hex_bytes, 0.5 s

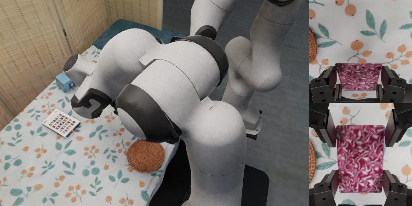R -74 803 609, -20 98 -7, -30 0 95, 52. L -127 793 593, 42 90 12, -31 1 95, 55. Camera 926, 0 79 62, 100 0 0

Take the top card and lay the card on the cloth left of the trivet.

81280D7F77FD8087FD81B7F98007ED7EF8187EF817
